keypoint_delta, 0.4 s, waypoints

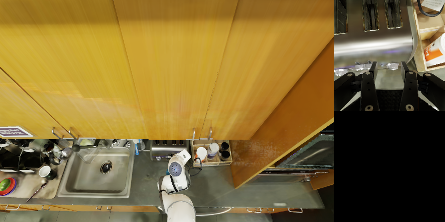R 46 1182 449, 9 83 54, 99 -1 -15, 44. Camera 1553, -3 82 58, 100 3 0

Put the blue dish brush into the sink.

R350502496445493486454497529
